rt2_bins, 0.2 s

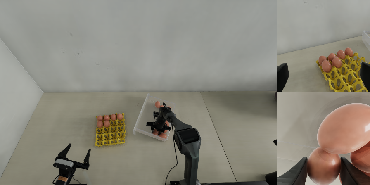R 343 -186 33, -18 15 -97, -19 -97 -12, 42. L 182 254 215, 97 -21 -12, -22 -97 -13, 99. Camera -49 -26 968, 63 -4 -78, -3 -100 3

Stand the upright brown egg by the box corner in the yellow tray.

0 128 128 128 127 128 128 160 128 128 128 128 128 128 0
